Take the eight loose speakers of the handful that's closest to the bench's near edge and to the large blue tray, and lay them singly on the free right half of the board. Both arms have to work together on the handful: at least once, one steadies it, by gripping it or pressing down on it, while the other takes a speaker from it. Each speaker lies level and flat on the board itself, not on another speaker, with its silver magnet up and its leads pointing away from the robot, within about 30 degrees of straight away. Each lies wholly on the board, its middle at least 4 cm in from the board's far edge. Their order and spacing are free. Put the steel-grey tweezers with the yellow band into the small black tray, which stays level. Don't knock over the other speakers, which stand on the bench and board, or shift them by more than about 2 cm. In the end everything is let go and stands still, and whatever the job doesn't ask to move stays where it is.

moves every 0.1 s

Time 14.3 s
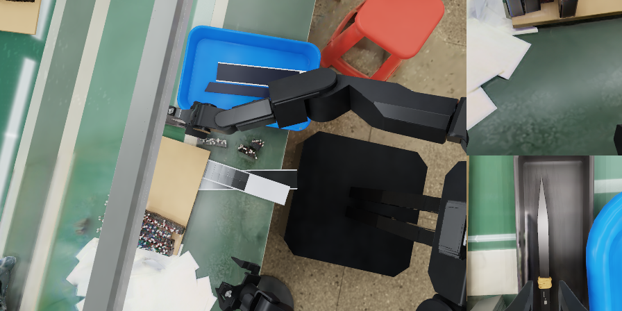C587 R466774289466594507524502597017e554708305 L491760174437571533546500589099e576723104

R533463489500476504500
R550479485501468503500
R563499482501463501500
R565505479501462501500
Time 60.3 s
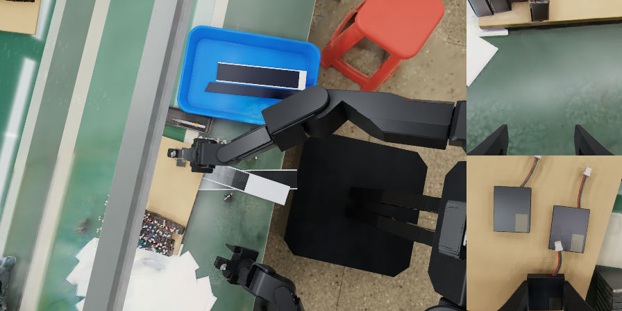C587 R469781262473596502508500600027e548708291 L491762189441577525538499592045e546705111

R502485500500500500523
R503467492500498505515
R503452488500498510500
R513458469501495521500
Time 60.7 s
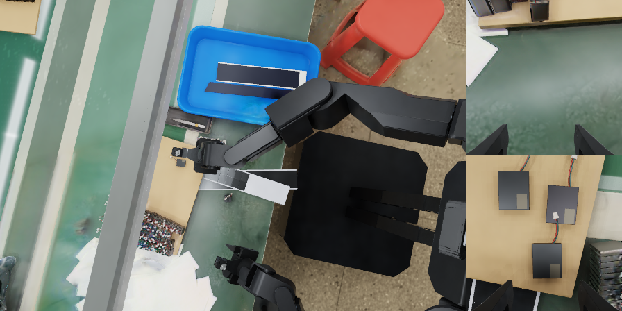C587 R473775261472596503512500599045e550709296 L491762189441577525538499592045e546705111

R524471452501494529500
R539486435499491529500
R542488434499491529500
R536482441500493530500
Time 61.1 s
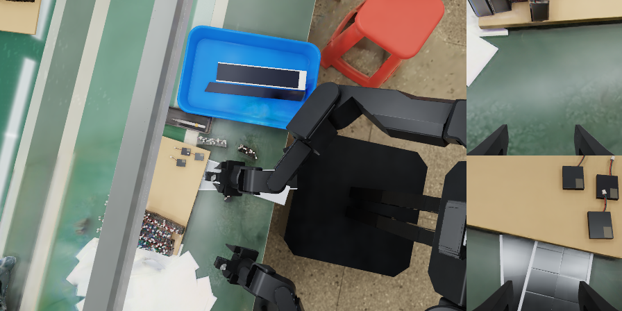C587 R485770244432573508510499600045e562726296 L491762189441577525538499592045e546705111

R534481441500494530500
R539496448499494529500
R542512462499495527500
R525529485499498516500
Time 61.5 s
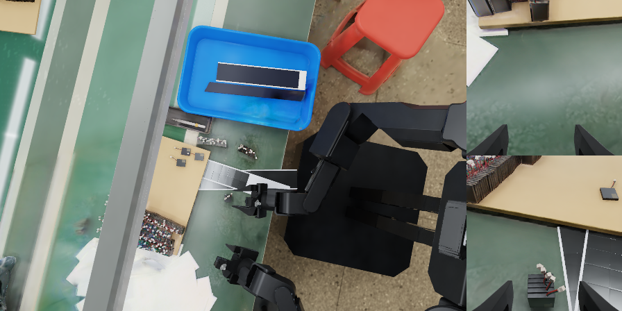C587 R498769229409542504505500600045e575741288 L491762189441577525538499592045e546705111

R502533497500499508500
R479515508501502505500
R475502508501502503500
R482494502
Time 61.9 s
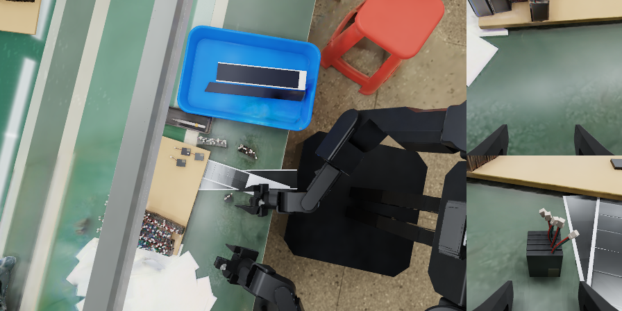C587 R500783228408538503504500600045e583747284 L491762189441577525538499592045e546705111

R486489501
R489489501
R490489502
R490489501
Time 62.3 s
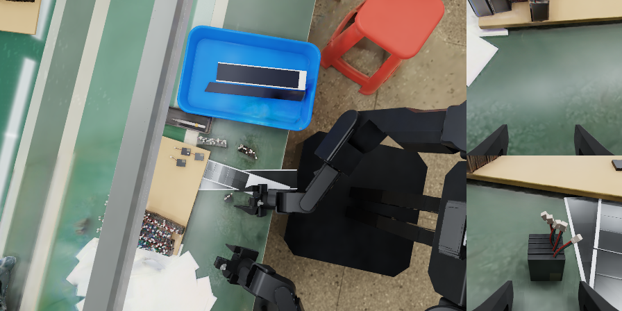C587 R499783228408538503504500600045e583747283 L491762189441577525538499592045e546705111

R490489501
R491489501
R495492499
R498496498
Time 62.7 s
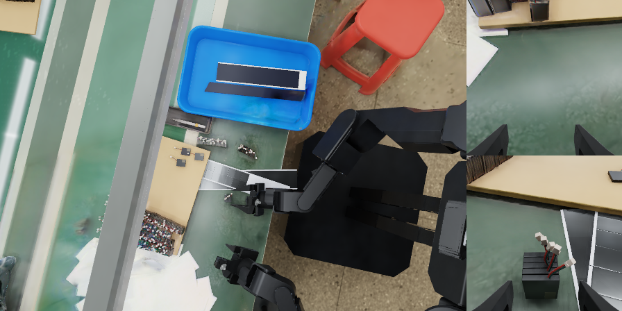C587 R496781229407536504504500600045e581746284 L491762189441577525538499592045e546705111

R500497498
R500498498
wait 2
R500499500500500500476
R500499499500500500476
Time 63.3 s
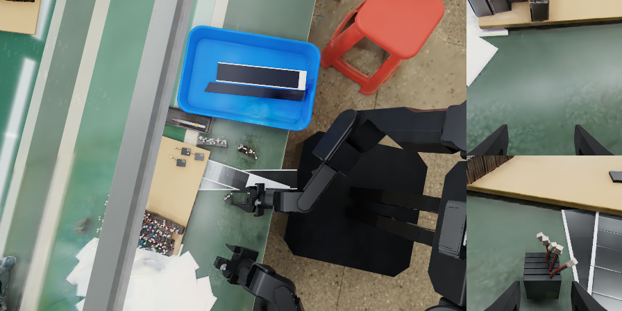C587 R496781228407536504504500600029e581746283 L491762189441577525538499592045e546705111

R500499499499500500486
hold
hold
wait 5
R506494500
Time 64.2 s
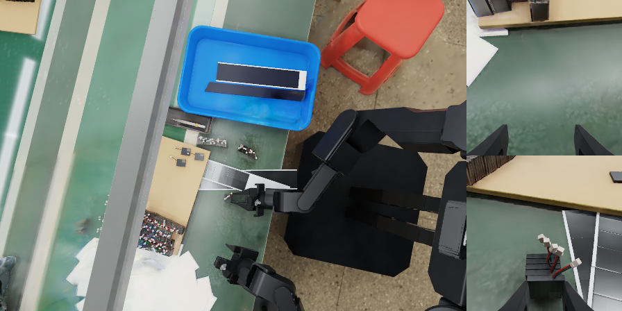C587 R496780228407537504505501600023e580745284 L491762189441577525538499592045e546705111

R512487500
R510468500500499492500
R507458503501499483500
R480453515500498481500
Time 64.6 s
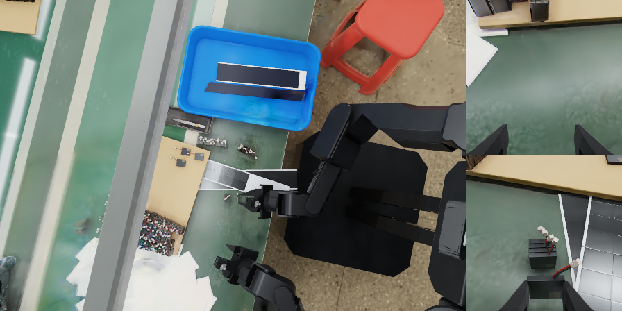C587 R501772228418557503505502600023e573739288 L491762189441577525538499592045e546705111

R463466523498498477500
R458491542500501472500
R453505554502504470500
R450513561504506470500
